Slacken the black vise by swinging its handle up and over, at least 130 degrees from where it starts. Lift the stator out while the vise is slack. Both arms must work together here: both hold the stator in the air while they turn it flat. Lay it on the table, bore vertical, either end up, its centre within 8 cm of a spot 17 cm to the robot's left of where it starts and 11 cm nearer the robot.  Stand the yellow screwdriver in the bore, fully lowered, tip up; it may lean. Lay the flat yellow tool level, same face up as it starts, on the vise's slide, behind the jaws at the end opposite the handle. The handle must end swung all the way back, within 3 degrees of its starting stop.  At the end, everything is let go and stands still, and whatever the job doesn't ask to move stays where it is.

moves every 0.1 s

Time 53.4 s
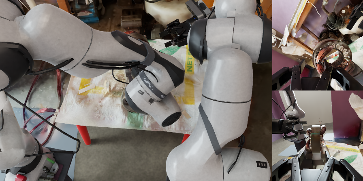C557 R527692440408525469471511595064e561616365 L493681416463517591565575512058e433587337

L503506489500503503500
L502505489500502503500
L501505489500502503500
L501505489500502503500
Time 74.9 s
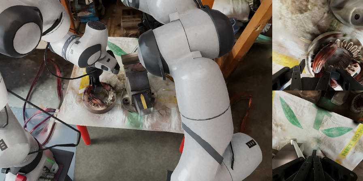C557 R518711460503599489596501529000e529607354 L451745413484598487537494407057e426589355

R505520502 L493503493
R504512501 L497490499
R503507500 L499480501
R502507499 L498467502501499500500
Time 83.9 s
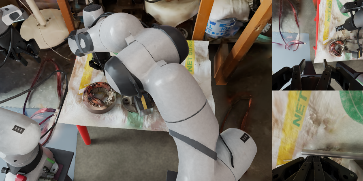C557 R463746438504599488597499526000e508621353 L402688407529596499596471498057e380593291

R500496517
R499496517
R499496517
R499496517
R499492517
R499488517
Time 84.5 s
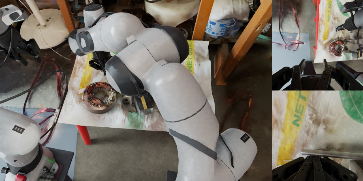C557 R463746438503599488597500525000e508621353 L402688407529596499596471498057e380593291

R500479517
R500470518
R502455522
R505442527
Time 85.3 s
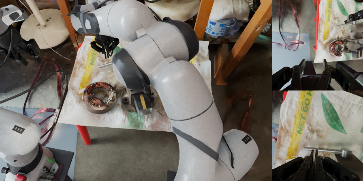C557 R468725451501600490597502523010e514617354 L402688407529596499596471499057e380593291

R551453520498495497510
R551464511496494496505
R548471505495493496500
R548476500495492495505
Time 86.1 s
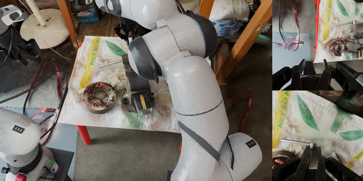C557 R496714457507598483594500533022e523614358 L402688407529596499596471499057e380593291

R553486489491487493500
R552490486490486493507
R551494484490486493507
R550497483490486493505
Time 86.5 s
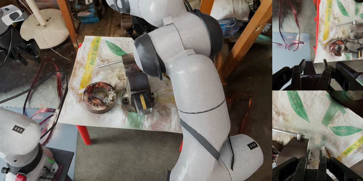C557 R511714455514596475590498544029e527614359 L402688407529596499596471499057e380593291

R548503480490486493500
R547508476489486493500
R544511473489486493500
R540515470489486493500
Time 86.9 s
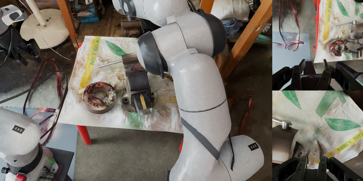C557 R523719450522592469584498554029e528615360 L402688407529596499596471499057e380593291

R535515469490486494500
R530514471491488494500
R523508478494490496500
R518506482495491496500
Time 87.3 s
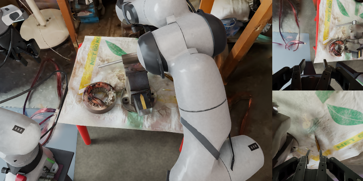C557 R531725443529588463579500562029e529615360 L402688407529596499596471498057e380593291

R514504485496492497500
R512503486497492497500
R510503487497493497500
R509502488498493497500
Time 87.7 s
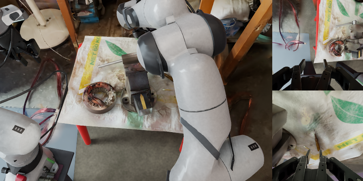C557 R533728440532587462576501565029e528615360 L402688407529596499596471498057e380593291

R508500491498494497500
R507499492499494498500
R506499492499494498500
R506500491498494498500
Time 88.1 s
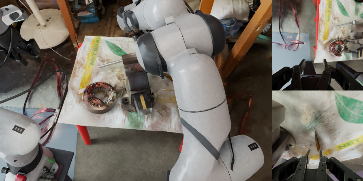C557 R534730438534586461574501567029e528615360 L402688407529596499596471498057e380593291

R506499491498495498500
R505497493499496498500
R505495496500496498500
R505494497500496498500
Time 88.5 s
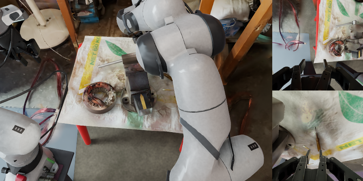C557 R535731437534585461574501568029e528615360 L402688407529596499596471498057e380593291

R505493497500496498500
R504493497500496498500
R503493497500497499500
R502493497
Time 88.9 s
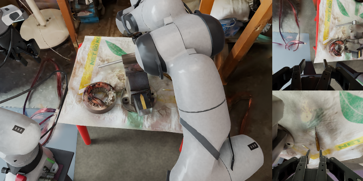C557 R535731437537585461572500570029e527615360 L402688407529596499596471498057e380593291

R502494497
R502495498
R502497499
hold
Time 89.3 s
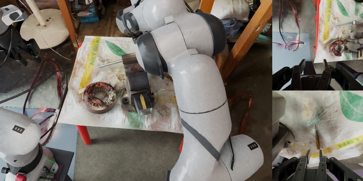C557 R536729436537585462571501570029e528613359 L402688407529596499596471498057e380593291

hold
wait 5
L504502503
L508504505
L518508511501498502489
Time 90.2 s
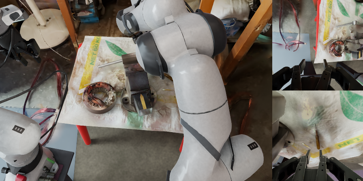C557 R536729436537585462571500570029e528613358 L402688408528596500596472499056e380592292

L528512516501497503489
L538516519500496504479
L544520521499495505488
L542520519499494505489
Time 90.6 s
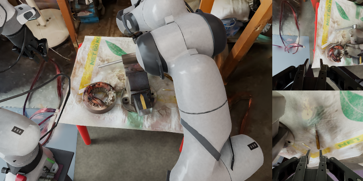C557 R536729436537585462571500570029e528613358 L411692414524597502597476500035e382588299

L542521520499494505484
L542520521499493505486
L542520523499493505488
L543519525499493505487
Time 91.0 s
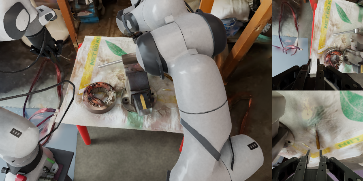C557 R536729436537585462571500570029e528613358 L422698419519598504598481505019e387584310

L544519526499493505489
L544519527500493505491
L545519527500492505493
L545519527500492505493
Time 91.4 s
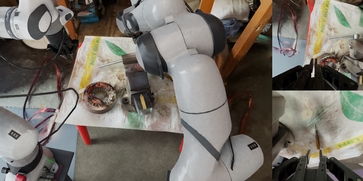C557 R536730436537585462571500570029e528613359 L433704426513599505599487509005e394581323

L545519527500492505495
L545519528500492505500
L545519528500492505500
L544519528500493505500
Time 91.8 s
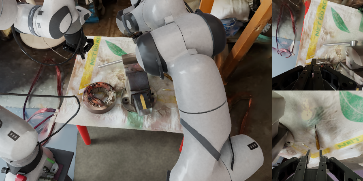C557 R536730436537585462571500570029e528613359 L445709433508600505599492515002e403581336

L542521528501493506490
L540524528501493506497
L533521524501494505498
L529524522502494505500
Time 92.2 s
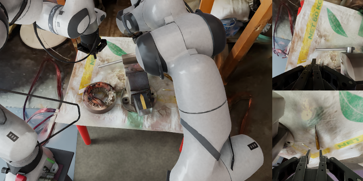C557 R536730436537585462571500570029e528613359 L456717439503600505598496519000e412584347

L526526521502495505500
L520525517502496504500
L516524513502497503500
L510518509502497502500
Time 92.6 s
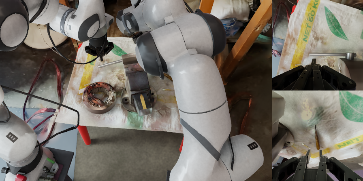C557 R536730436537585462571500570029e528613359 L461725443500600505598499522000e419587356

L507512507502497501500
L504506505502498501500
L503503503503498501500
L500505502503498501500
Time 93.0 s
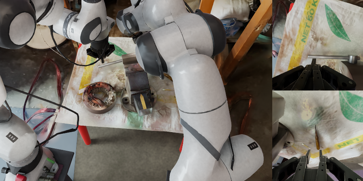C557 R536730436537585462571500570029e528613359 L461729444499600505598500522000e421589359

L497510501503498501500
L495515499
L493519498
L494521499
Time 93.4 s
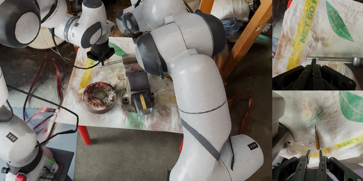C557 R536730436537585462571500570029e528613359 L461735444499600505598500522000e423591362

L496521500
L499519501
L502518502
L503515501
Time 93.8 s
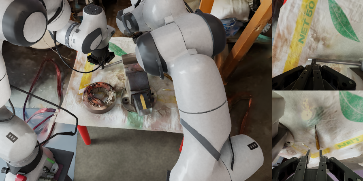C557 R536730436537585462571500570029e528613359 L460741444499600506598500522000e425593365

L504513501
L505509501
L505509501
L505509501
L505509501
L505509501
L505509501
L505509501
L505509501
L505505501
L505502501
L505492501
L505482501
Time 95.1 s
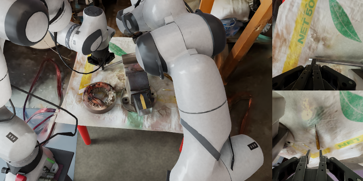C557 R536730436537585462571501570029e528613359 L460742444499600506598500522000e425594365

L505470501
L504460500
L502459497
L501461495
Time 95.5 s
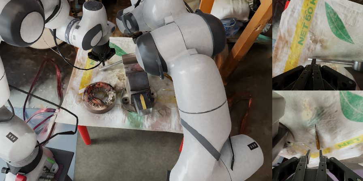C557 R536730436537585462571500570029e528613359 L462735446500600507598499522000e423592363

L500471493
L499480492
L498487492
L498490492
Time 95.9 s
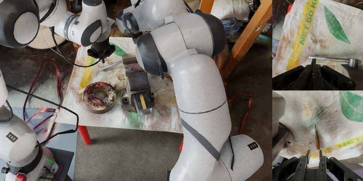C557 R536730436537585462571500570029e528613359 L462731446499600507597499523000e422590360

L499491493
L499492494
L498495496
L498498498
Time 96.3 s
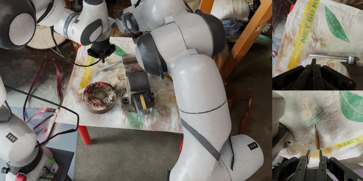C557 R536730436537585462571500570029e528613359 L462729444498600507597500524000e421589358

L498500499
L498501501
L499502501
L500501502
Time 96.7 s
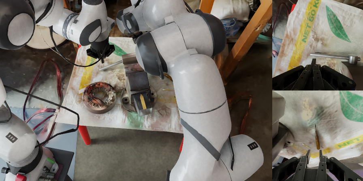C557 R536730436537585462571500570029e528613359 L461729444498600507597500524000e421589358

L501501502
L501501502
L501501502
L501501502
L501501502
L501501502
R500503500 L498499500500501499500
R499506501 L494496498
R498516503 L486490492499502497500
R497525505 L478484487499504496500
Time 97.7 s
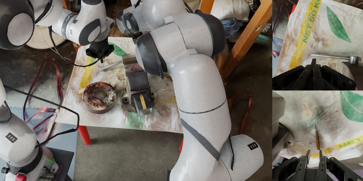C557 R536731436537584461571501570029e527614359 L460728443498600507597500523000e420588357

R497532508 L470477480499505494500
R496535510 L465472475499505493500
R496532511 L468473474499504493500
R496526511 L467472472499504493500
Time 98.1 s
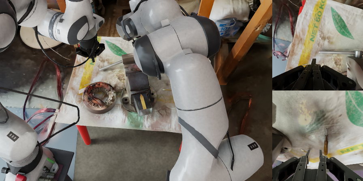C557 R535739436537584460572501570029e526619362 L451722440503600507598496519000e413584350

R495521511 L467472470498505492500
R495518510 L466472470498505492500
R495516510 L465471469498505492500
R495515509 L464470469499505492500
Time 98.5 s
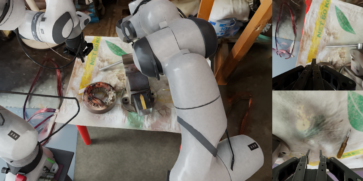C557 R535742437538584460572501570029e526622364 L441715433508600505599491515000e404581339

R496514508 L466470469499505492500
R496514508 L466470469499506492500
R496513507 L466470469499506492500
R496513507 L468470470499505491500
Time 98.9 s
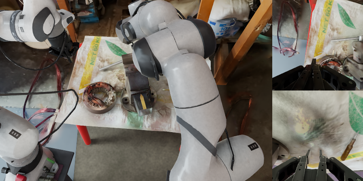C557 R534745438538584460572501570029e525623365 L430708426514599503599486510000e396581326

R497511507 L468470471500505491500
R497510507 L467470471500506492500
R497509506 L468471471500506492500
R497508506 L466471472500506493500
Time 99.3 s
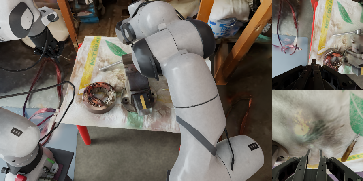C557 R534746438538584460572501570029e525624365 L420700419521598501598479506000e389583312

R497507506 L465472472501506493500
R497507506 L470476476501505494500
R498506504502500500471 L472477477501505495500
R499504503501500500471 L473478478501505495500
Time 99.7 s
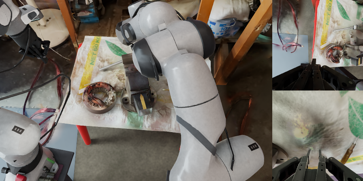C557 R533747439537585461572501570020e526625366 L411693413527596499596473502000e385587301

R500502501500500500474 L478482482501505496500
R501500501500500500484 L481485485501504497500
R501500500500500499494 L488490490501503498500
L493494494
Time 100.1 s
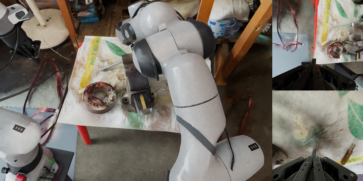C557 R533747439537585462572500570000e526625366 L406689410530595499595470500000e383590295

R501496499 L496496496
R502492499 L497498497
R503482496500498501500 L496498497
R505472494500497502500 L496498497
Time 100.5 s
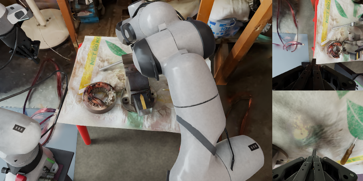C557 R533747440537585462572500570000e526624365 L406689409530595499595470499000e383590295

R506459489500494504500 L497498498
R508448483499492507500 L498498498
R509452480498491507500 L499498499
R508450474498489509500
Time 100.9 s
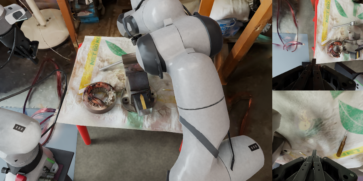C557 R534736440533587464569503572000e528617361 L405689409530595499595470498000e384590294

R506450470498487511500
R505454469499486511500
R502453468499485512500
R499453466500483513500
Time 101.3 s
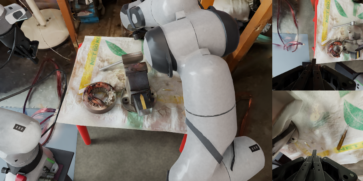C557 R534724436527590467560511579000e533606354 L405688409530595499595470498000e384590294

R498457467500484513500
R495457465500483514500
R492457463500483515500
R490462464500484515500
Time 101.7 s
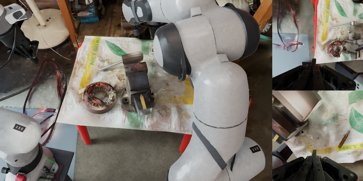C557 R532711431521593470547517587000e538597344 L405688409530595499595470498000e384590294

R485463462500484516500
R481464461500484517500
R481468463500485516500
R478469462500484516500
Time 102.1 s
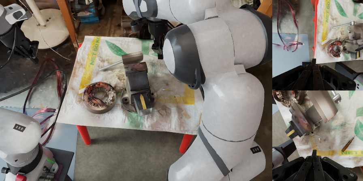C557 R526701424511596473532522592000e542590335 L405688409530595499595470498000e384590294

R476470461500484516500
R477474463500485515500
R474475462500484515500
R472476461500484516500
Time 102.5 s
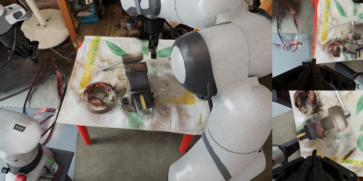C557 R517693418502597475516525595000e544586326 L405688409530595499595470498000e384590294

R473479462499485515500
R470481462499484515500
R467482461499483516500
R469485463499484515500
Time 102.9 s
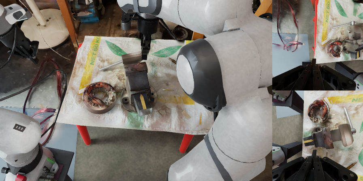C557 R507688412491596474500526597000e545584320 L405688409530595499595470498000e384590294

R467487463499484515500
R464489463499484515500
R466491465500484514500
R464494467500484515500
